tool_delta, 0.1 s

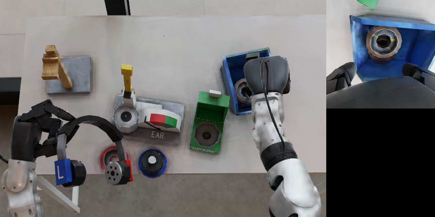R 218 955 398, 14 98 13, -30 -9 95, 70, tips -29 44 129, -31 126 127, -56 47 56. L -161 805 263, 97 -14 21, -25 -40 88, 9, tips 9 70 123, 6 82 127, 44 34 51. Camera 1029, 0 94 34, 100 0 0

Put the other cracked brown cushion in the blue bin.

R498498501500500500507t500500500i500500500 L500500500500500500491t500501500i500500500
